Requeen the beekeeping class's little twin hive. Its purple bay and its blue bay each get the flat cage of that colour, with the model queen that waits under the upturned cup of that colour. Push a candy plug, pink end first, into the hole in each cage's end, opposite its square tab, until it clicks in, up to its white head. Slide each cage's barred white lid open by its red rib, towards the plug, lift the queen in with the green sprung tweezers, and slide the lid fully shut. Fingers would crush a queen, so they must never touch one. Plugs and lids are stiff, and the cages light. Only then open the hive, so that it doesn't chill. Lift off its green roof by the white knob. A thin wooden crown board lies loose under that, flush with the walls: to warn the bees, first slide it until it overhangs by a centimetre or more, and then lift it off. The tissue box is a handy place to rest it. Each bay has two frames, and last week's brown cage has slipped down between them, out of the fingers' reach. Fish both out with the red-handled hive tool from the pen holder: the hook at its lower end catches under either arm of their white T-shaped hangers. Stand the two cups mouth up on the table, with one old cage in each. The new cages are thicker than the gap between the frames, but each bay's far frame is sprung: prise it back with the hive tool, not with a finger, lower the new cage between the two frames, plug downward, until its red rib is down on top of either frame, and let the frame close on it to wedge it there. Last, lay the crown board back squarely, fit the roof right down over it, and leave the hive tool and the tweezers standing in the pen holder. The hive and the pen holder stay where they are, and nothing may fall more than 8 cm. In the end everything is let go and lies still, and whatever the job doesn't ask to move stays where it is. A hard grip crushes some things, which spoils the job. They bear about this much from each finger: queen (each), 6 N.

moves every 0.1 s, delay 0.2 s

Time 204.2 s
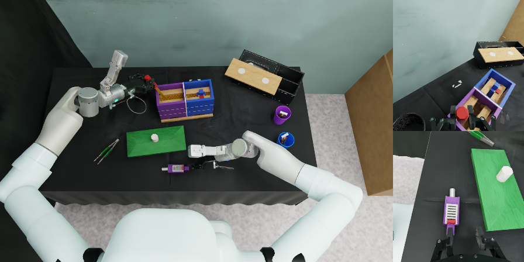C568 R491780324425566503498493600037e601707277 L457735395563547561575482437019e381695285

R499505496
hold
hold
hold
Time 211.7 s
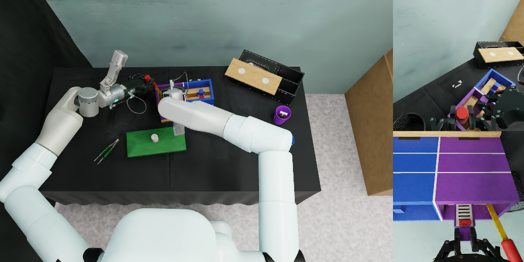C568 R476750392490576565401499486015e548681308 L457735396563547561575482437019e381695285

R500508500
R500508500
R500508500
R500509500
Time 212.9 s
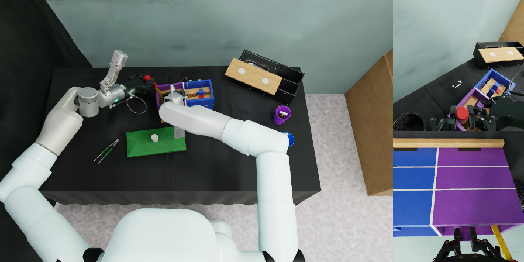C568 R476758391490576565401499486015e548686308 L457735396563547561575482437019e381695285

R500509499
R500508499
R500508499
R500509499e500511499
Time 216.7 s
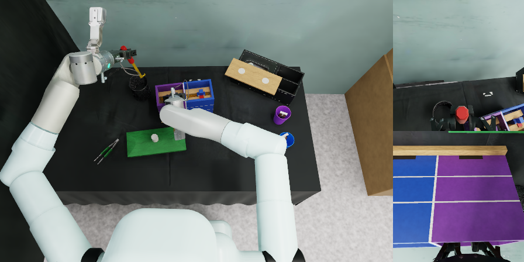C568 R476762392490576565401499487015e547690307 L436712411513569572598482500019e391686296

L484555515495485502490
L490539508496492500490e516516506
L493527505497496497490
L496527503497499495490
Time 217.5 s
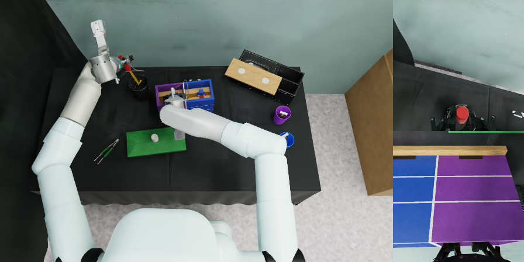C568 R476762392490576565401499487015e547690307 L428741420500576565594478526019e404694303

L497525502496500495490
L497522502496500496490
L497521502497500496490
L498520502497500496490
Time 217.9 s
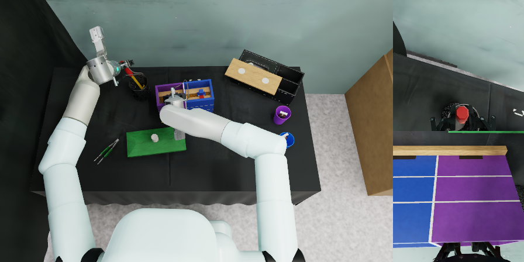C568 R476762392490576565401499487015e547690307 L427751421506579561592472527019e407695304

L498521502497499496490
L498521502497499495490
L498512501498500497490
L497503500
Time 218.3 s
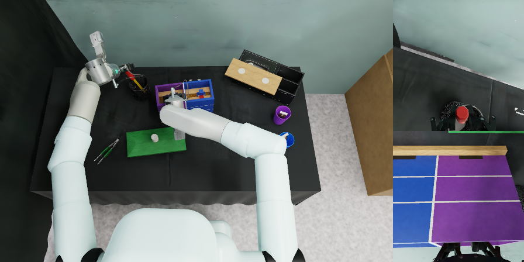C568 R476762392490576565401499487015e547690307 L427760422513580558590466528019e413695306

hold
hold
hold
hold
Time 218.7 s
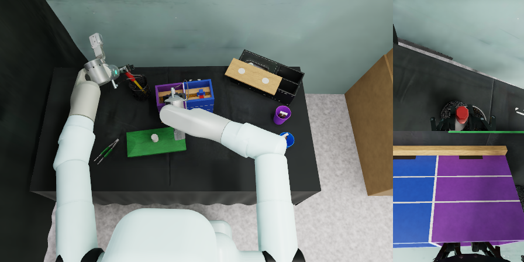C568 R476762392490576565401499487016e547690307 L426760422513581557590466528019e415695306

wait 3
L500501500500500501528
L500501500500500500528
L500500500500500500523
L500500500500500500507
hold
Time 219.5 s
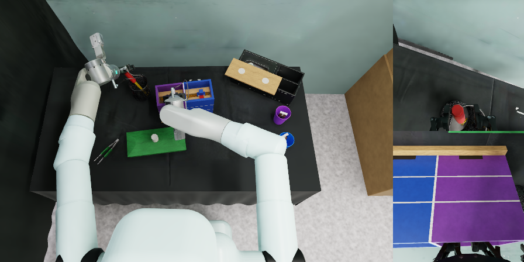C568 R476762392490576565401499487016e547690307 L426761422512581557590466528044e415695306

hold
R500500500501500500514 L498490493
R500500500501500500513 L497479485
R500500500500500500511 L493477473499504502500
R501499501 L492481464497507505500
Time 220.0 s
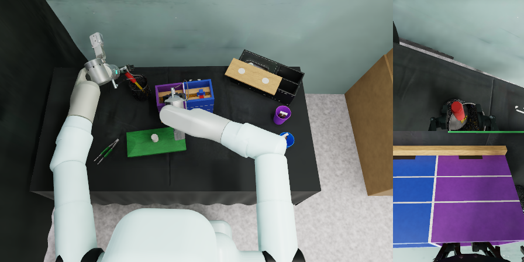C568 R476762391490575565401499486025e547690307 L426757419512581557590467529045e409696304

R501499502 L491504454492515511500
L491523449489522515500
R501484497 L489534446487525516485
R501468493 L489534445486526515485
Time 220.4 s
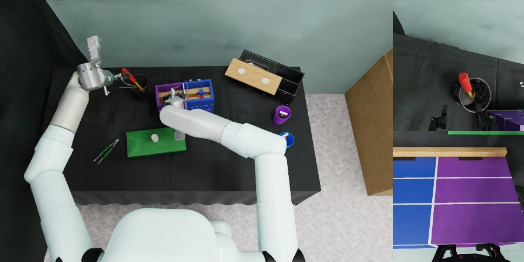C568 R476762391490575565401499486027e549689307 L423756402510588546598482512045e395696297

R513460487505497494500 L489534445486526513490
R528462483510494487500e531480498 L489534445486526511500
R543469480514492479500e535478496 L488534445485527510500e487472495
R551475479515491475500 L486532446485527510500
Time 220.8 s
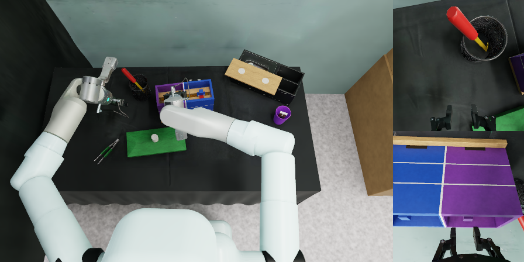C568 R482749387495572570402509484027e555683307 L419770380507597525597499476031e388694293

R555486485514492472500 L486525454487524508500
R556494493514493471500 L491523459489520505500
R557503500513495470500 L493516471492515503500
R557510504512496469500e501486498 L495512478494511502500e504483505
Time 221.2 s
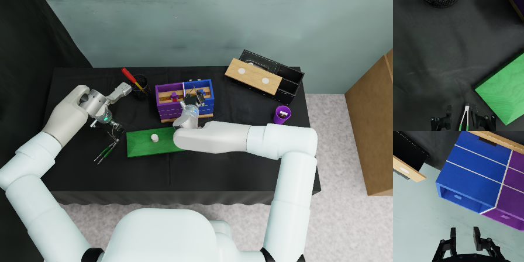C568 R503742381511554584415549479027e565676305 L415782361502600505583502444031e386686292

R557517511510498468500e493494501 L497505490497505502500e505485505
R556519515510499468500 L498500497
R554527520508501469500
R552534522506502470500
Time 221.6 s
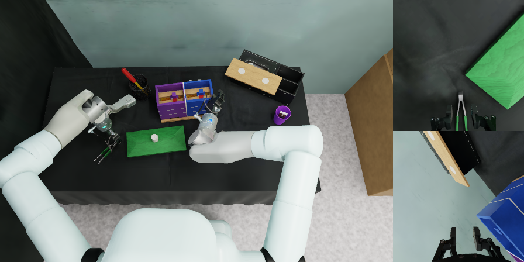C568 R525746385526531591445583488027e565676305 L414785355500600500577500436031e386682293

R546538527506503473500e489551502
R542541530505504475500e488561498 Le505490504
R537543524502505481500 Le506488505
R528536521502504484500 L497499502
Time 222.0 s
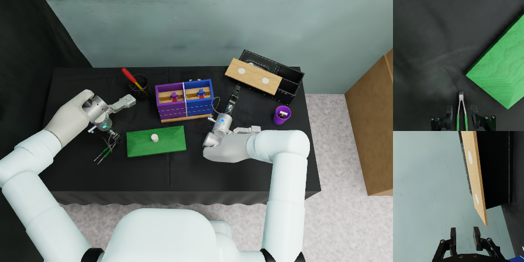C568 R544759397538509592481598498027e559690306 L414785355501600499577499437031e387681293

R519525516502503488500
R513518511502502491500e490537488
R506510505501500495500e499523492
R506508498 Le504492503
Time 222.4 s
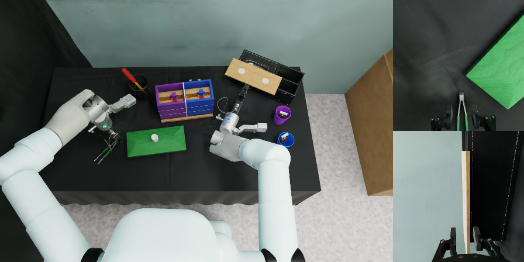C568 R552768405541499591499600501027e553706304 L414785355499600500577500436031e388679294

R502502499 Le504493503
L498499501
hold
hold
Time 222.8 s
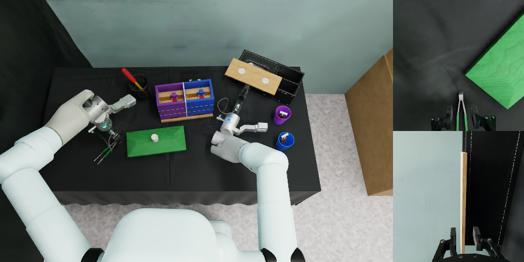C568 R554770404542499591500600501027e553710302 L414785355499600500577500436031e388677295

hold
R504500508500501500500 L500510500
R508500515 L501519500
R507499517500501500500 L501524498
R506500516 L501523497
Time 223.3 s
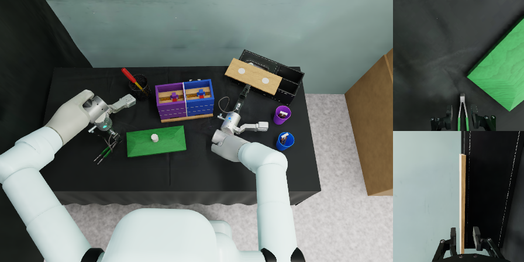C568 R556770407543500590499600501027e551711301 L414788356500600500577501436031e389679295

R504499513e493517492 L500519498
R503499510e495517491 L500515498
R507504503 L500508499
R503503500 L501504499
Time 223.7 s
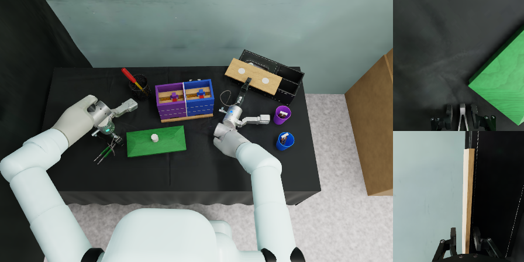C568 R558770413543500590500600500027e549715300 L413795355500600500577500436031e391683297

R498501500500500500472 L501501500500501500469
R497501500500500500472 L501501500500501500469
R497500500500500500483e500505497 L500501499500500500480
R497502499500500500495e501505497 L500500499500500500493
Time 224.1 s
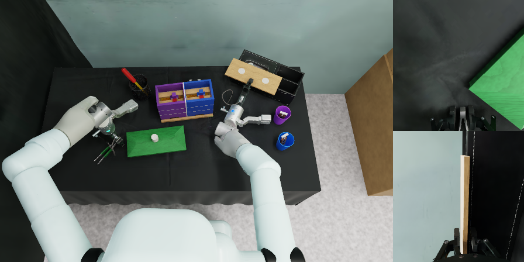C568 R559770414544499590500600501006e548717299 L414796355499600500577500436008e391683297

R502502498500501501495 L500500499500500500493e502496502
R501501499500500500495 L500500499500500500493e503496502
hold
hold
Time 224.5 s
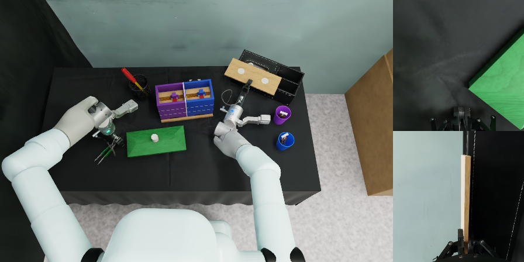C568 R558770413544499590499600501006e548717299 L413796355500600500577500436008e392683297

hold
hold
hold
hold
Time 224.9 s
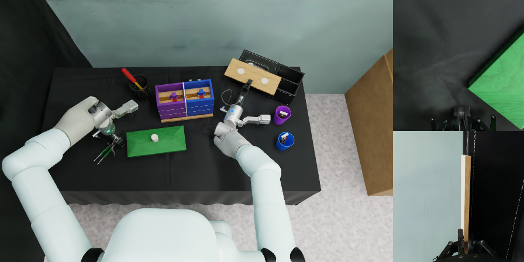C568 R558770413544499590499600501006e549718298 L414796355499600500577500436008e392682297

hold
R498487496 L502476505502499499493
R495473492 L504452509505498499493
R484452490501496500495 L509442529517494497493
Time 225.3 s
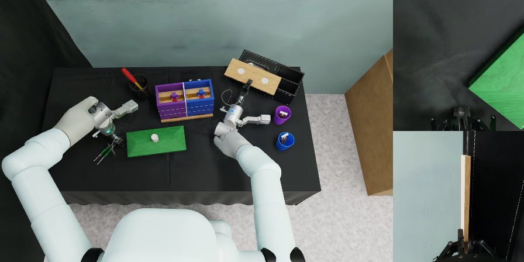C568 R558770412544500590500600500006e552714299 L414794355500600500577500436008e390681296

R474439488502493500495 L516446542525490496493
R465436484501491500495 L519452544528489494493
R461438483501490501495 L521454545528490493493
R454445480502488501495 L519458543527491492493
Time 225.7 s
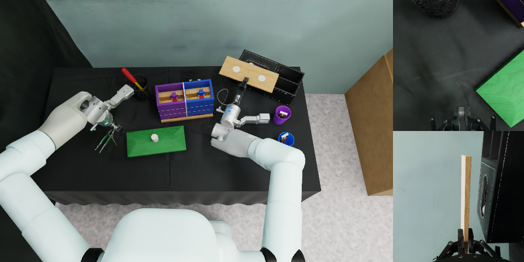C568 R548752406537501593500600499006e565701302 L419772370502595531584515449008e383676290

R450451477502487500495e516478498 L519461542527491492493
R444465473501486500495e508486499 L518464542527491491493
R441473471501486501495 L519467542527492490493
R438489469501485501495 L518469542527493490493
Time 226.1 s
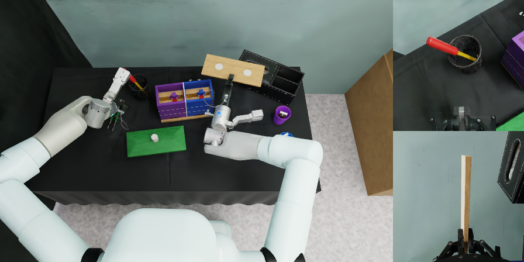C568 R528734396521500598500600500006e571691303 L427754389505574567592522469008e380678287

R436500469502484500495 L519470541526494489493
R441520471501485500495 L518473542526495488493
R446535473500487500495 L517475543526495488493e520531515
R455544478500489499495 L517481542526496488493e527536518
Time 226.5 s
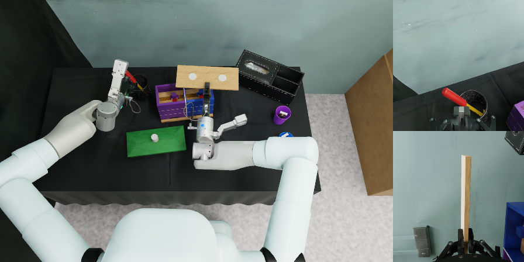C568 R504734384500499600498600501006e567693304 L434740407507541591598516485008e384685290

R461546482501490499495e477536497 L517485541525497487493
R478537494501495499495e485531494 L510501524514499493493
R493531503 L504512508504499498493
R499512506 L499521501
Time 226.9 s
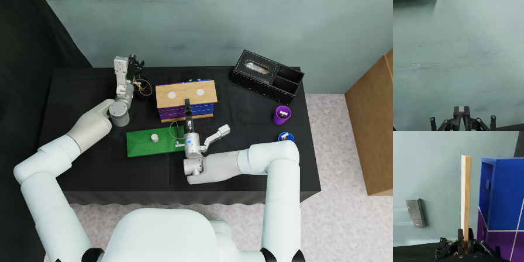C568 R489752377487500599499600500006e559702304 L440733422508509599600504492008e393696296

R500502502 L500526500
R500497501 L500532500
R500497501 L499534500
R500497501 L499534499
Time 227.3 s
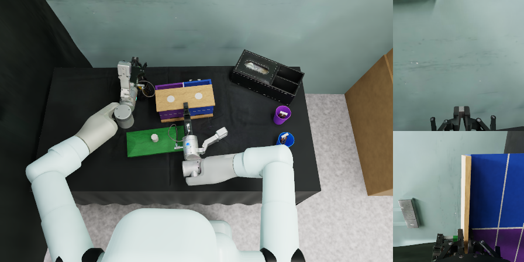C568 R488755379488500599499600500006e557706303 L440742422507508599600503493008e398701297

R500497501 L499535499
R500498501 L500532499
R500498501e503503498 L500529499
Re503504498 L499523500
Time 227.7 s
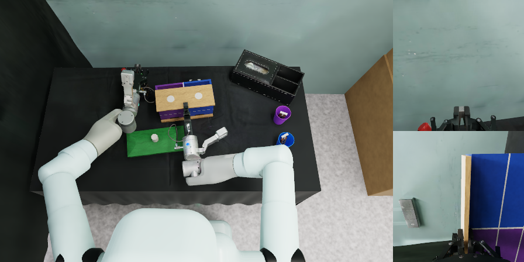C568 R489755379487499599499600500006e557706303 L440754422507508599600504493008e403708297

R502501501 L499519500e510515496
L499510500e505510497
L499505499
hold
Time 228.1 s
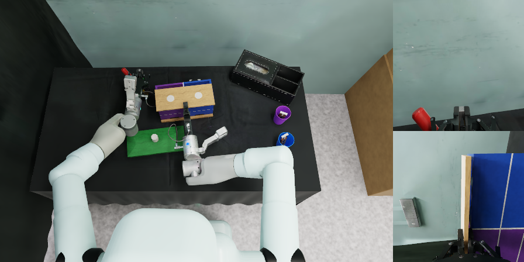C568 R488755379487499599499600501006e558707303 L440761422507509599600504493008e407712297

hold
hold
R500502500
R501503500499500500495
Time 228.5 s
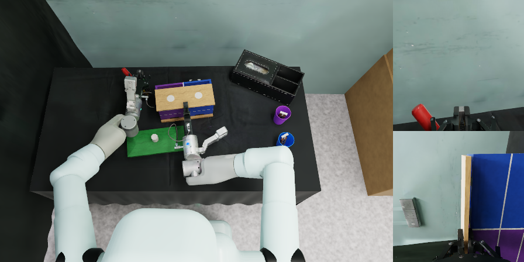C568 R488755379487499599499600501006e558707303 L440761422507509599600504493008e407713296

R501505500498499499495
R501504499
R500502499
hold
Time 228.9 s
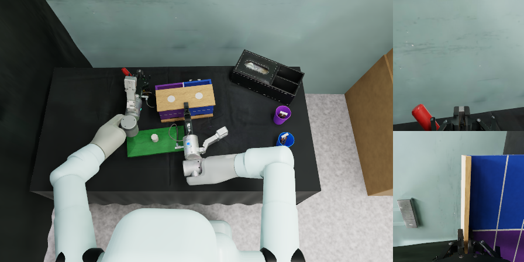C568 R489756379487501599500600499006e558707303 L440761422507509599600504493008e407713296

R499501499500500500515
R499501499500500500515
R499501499500500500512
hold
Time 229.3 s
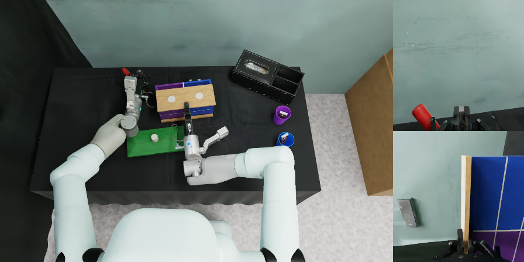C568 R489756379487501599500600499017e558707303 L440761422507509599600504493008e407713296

hold
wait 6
R501500493
R502500486
R502501482
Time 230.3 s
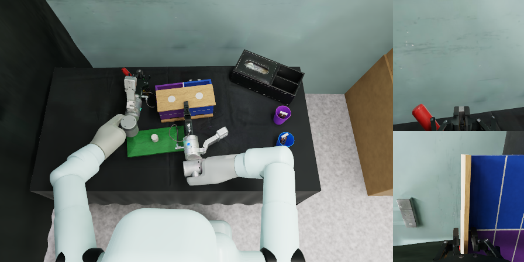C568 R489756378487500599500600500019e558707302 L440761422507509599600504493008e407713296

R503501482
R502501489
R501501496
R501500500500500500480
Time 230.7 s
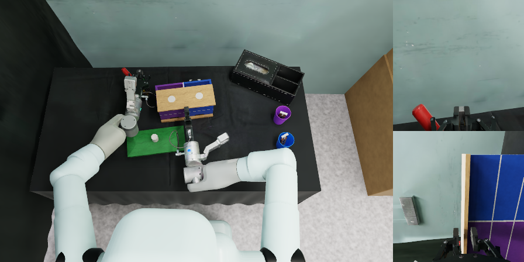C568 R490757372487500599500600500019e560709301 L440761422507509599600504493008e407713296

R501500500500500500480
R501500500500500500490
hold
hold
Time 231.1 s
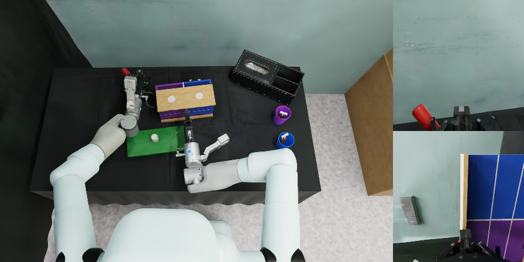C568 R490757372487501599500600499000e561709301 L440761422507509599600504493008e407713296

hold
R498501504
R497502508501500501500
R497501511
R497502511
R497500511
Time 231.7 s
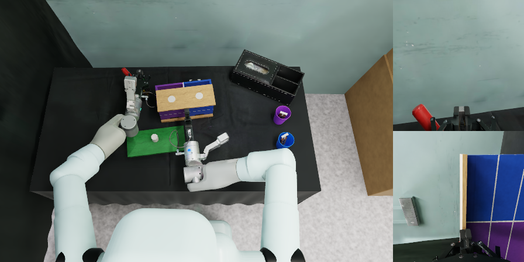C568 R489757374487500599499600500000e559709301 L440761422507509599600504493008e407713296

R498499511
R498498511
R498499511
R498499511
